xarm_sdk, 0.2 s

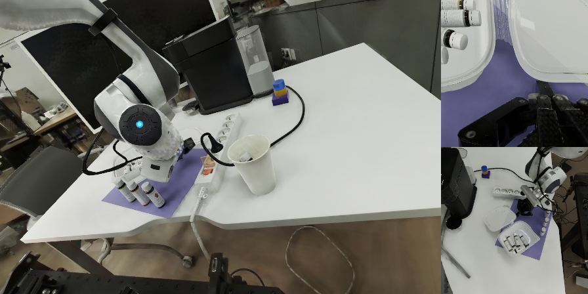R 528 -18 20, 63 42 -65, 57 -82 1, 1. Camera 38 -423 357, 76 40 -52, 22 -90 -38
arm.set_servo_cartesian([527.6, -18.1, 20.3, 178.9, -49.1, 35.3])
arm.set_gripper_position(13)

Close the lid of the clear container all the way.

arm.set_servo_cartesian([536.5, -14.8, 19.0, 180.0, -49.5, 34.1])
arm.set_gripper_position(12)
